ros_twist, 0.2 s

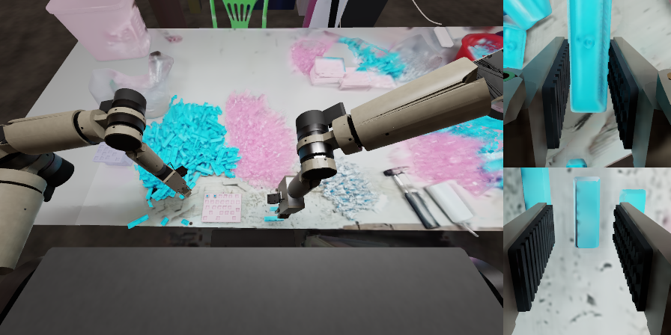R 289 -84 61, 0 9 -100, 100 2 0, 29. L 342 239 58, -4 -2 -100, -57 -82 3, 17. Base. Head 0 66. Camera 172 2 640, 41 1 -91, 0 -100 -1

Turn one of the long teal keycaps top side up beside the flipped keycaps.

right_twist: {linear: {x: 0.000, y: 0.010, z: 0.049}, angular: {x: 0.45, y: -0.04, z: -0.02}}
right_gripper: {position: 0.030}
left_twist: {linear: {x: -0.005, y: -0.024, z: 0.060}, angular: {x: -0.24, y: 0.47, z: 0.47}}
left_gripper: {position: 0.014}
cmd_vel: {linear: {x: 0.000, y: 0.000}, angular: {z: 0.00}}
head: {pan: 0.00, tilt: 0.00}
